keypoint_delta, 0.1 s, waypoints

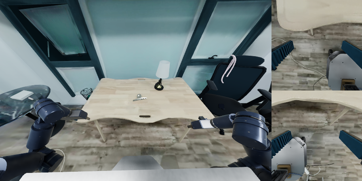R 425 568 242, -1 95 31, 100 0 3, 92. L -441 572 309, -2 96 28, 100 1 4, 92. Base. Camera 714, -1 66 75, 100 2 0

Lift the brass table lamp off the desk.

R500500500 L500500500500500501500500501 B526486500
